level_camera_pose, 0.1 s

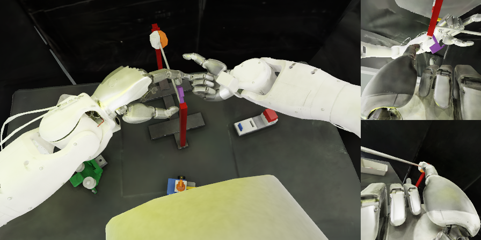R 7 554 426, -92 -26 29, 32 -93 17, 52, tips -55 -65 201, -52 -127 200, -27 -77 97, -7 -79 92, 11 -86 82. L -15 455 269, 76 61 21, 11 -45 88, 48, tips -53 65 197, -52 123 197, -27 78 98, -5 80 93, 13 86 84. Camera 800, 0 91 42, 100 0 0
R502639357408474529532407517052t500500500i500500500m500500500r500500500l500500500 L496614317576561521511455588048t500500500i500500500m500500500r500500500l500500500

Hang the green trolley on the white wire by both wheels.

R502639357408474529532407517054 L494611317576561521511455588067t496492500i496510501
